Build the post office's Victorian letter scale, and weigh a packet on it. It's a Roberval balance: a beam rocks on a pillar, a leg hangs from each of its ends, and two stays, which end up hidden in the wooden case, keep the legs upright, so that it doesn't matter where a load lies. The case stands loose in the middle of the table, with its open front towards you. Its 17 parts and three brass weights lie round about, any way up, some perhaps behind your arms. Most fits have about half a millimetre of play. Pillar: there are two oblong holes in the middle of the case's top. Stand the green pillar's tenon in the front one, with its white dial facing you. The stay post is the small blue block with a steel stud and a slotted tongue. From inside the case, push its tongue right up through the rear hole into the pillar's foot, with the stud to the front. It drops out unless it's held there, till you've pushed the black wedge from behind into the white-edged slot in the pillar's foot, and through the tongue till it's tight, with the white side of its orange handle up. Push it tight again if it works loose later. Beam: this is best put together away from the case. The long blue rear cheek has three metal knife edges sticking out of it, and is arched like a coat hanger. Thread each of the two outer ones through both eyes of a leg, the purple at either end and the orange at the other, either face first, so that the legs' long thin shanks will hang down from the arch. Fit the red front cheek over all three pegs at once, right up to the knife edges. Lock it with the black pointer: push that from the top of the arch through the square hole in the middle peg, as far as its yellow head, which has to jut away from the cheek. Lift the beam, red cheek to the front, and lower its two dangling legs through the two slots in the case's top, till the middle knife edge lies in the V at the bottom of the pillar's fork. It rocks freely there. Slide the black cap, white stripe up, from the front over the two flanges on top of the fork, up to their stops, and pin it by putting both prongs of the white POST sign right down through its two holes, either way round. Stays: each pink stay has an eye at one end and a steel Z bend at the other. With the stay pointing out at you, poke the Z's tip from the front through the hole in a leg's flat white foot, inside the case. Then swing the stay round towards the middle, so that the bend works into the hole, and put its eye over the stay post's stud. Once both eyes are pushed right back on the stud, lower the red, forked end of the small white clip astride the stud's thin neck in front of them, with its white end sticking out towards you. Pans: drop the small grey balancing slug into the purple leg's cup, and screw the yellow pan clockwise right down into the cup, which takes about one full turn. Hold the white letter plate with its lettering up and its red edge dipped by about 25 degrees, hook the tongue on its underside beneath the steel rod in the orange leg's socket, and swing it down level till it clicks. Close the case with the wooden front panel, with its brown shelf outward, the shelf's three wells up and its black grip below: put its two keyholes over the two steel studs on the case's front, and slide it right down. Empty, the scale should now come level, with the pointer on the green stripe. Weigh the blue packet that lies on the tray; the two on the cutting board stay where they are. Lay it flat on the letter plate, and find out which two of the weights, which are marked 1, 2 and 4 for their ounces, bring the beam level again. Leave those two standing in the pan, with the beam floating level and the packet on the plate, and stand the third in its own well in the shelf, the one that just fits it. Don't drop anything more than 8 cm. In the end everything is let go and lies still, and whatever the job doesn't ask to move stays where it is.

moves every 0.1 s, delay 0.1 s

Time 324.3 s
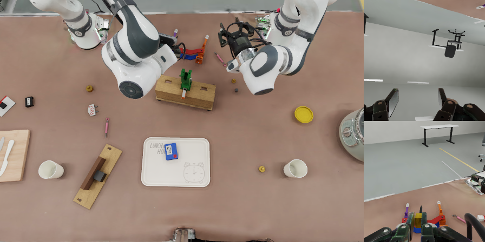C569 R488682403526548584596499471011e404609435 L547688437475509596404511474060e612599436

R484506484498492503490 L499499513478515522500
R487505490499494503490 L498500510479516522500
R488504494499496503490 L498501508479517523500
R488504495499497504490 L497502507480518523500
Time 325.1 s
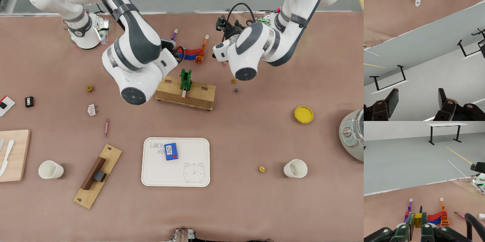C569 R487683400523549584597498475011e406611432 L549690440499534594408464512060e612596444

R488504496500497504490 L493506501484520524500
R488504496500497504490 L492506500484521523500
R491503496500498503490 L491507499485522523500
R495502497 L489507498486522523500
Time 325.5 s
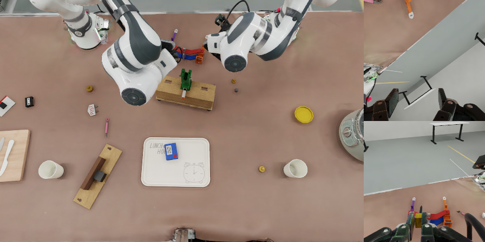C569 R484683400520550584597500477011e406612431 L548694439510549587427445540060e612596446

R498501499 L488508497487523523500
L487508497487523523500
L486508496488524523500
L485508496488524522500
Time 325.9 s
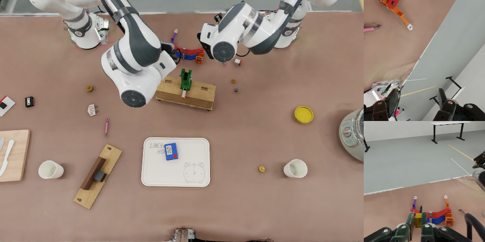C569 R484684399519550584597501477011e406612430 L546697437517559579449437558060e611596448

L484508496489525522500
L483509496489525522500
L481509496490525521500
L480509496490526521500
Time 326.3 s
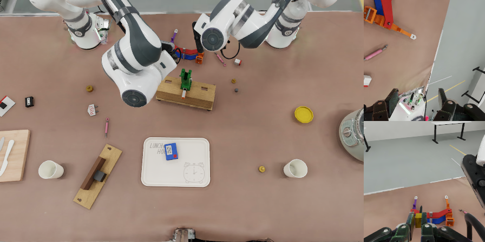C569 R484684399519550585598501478011e406612430 L542701435523570568481435573060e610596449

L479508496491526520500
L478509497491527520500
L477509497492527520500
L476509497492528519500
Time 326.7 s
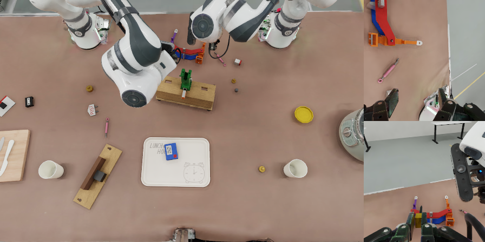C569 R484684399519550585598501478011e406612430 L537705432525579556516440578060e609596451

L475509498492528519500
L473510498492528518500
L472510500492528518500
L472511501493528517500
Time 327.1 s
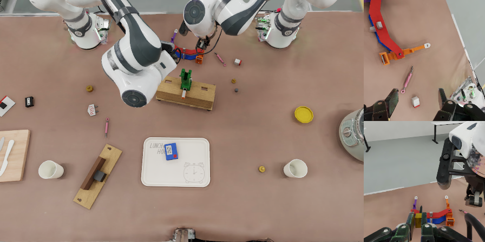C569 R484684399519550585598501478011e406612430 L531708430525587543549451572060e608596452

L472512502493529516500
L472513503493529516500
L471514504493529515500
L471513505493529515500
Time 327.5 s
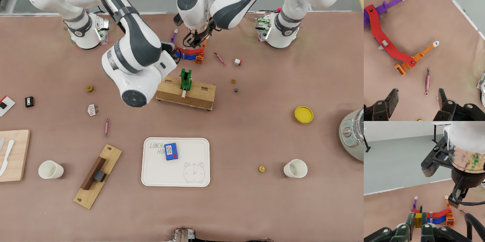C569 R484684399519550585597501478011e406612430 L523712429522593530575465555060e606596454

L470512507493530514500
L470512508493530514500
L469511509493530513500
L469510510493530513500
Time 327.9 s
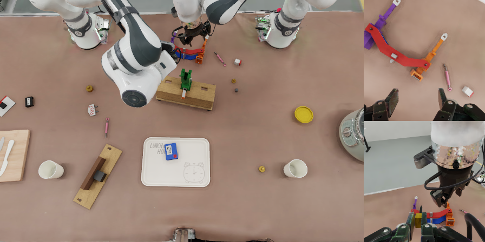C569 R484684399519550585597501478011e406612430 L515715429516597517593479530060e605596455

L470508511493528512500
L471507512494527512500
L474506512494524510500
L476505512495522509500
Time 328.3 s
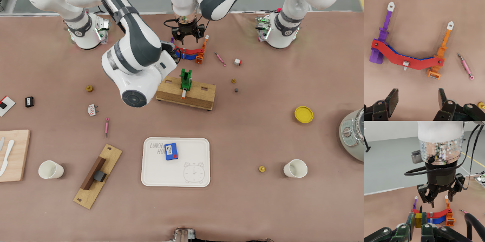C569 R484684399519550585597501478011e406612430 L507718431509599507600491501060e603596456

L480504512495518508500
L482503512496515507500
L486502510497511506500
L488501509498508505500
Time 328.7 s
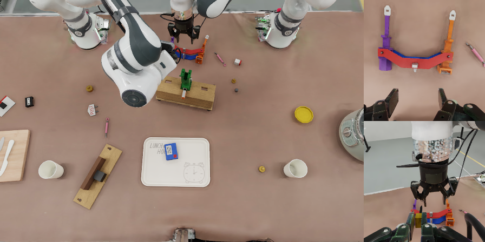C569 R484684399519550585597501478011e406612430 L502719433504600501598496482060e602597456

L492500508499505504500
L494500507499502504500
L495500507499501503500
L496500507499500503500
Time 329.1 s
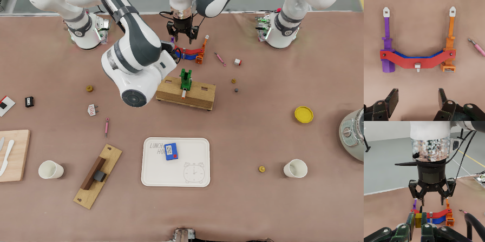C569 R484684399519550585597501478011e406612430 L500719433503600500597497476060e602597456

L496500507500500503500
L496500508500500503500
L496500508500500503500
L496500508500499503500
L496500508500499503500
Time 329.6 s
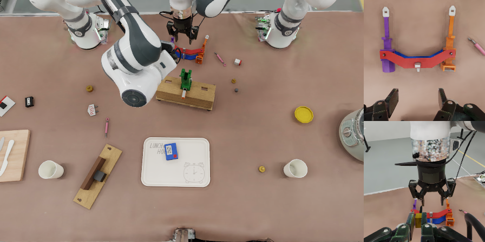C569 R484684399519550585597501478011e406612430 L500719433503600500597497475060e602597456

L496500508500499503500
L496500508500499503500
L496500508500499503500
L496500507500499503500
L497499507
L499499506
L499498504
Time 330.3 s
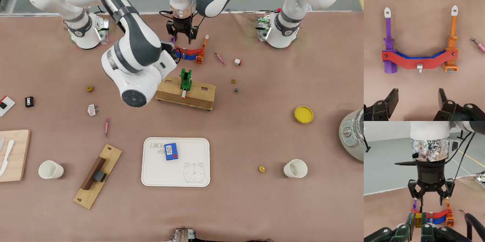C569 R484684399519550585597501478011e406612430 L499720434501600500597499475060e602597456

L500498504
L500498504
L500498504
L500498503
L500497503
L500497503
L500497503
L500497503
L500497503
L501506507500498501480
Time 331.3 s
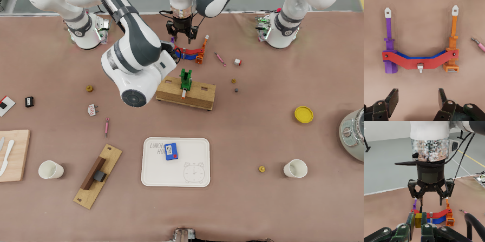C569 R484684399519550585597501478011e406612430 L499720434501600500597499475060e602597456

L502515510500499501480
L504528514500499500480
L505537516500499500495
L503540514
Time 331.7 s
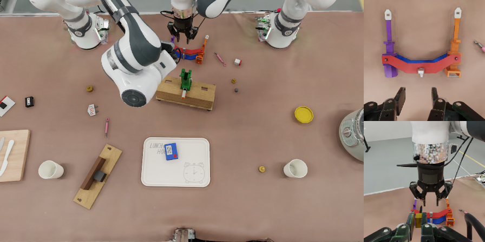C569 R484684399519550585597501478011e406612430 L500725438500600500597500476040e600597456

L502540510
L500536505
L498533501
L498527498
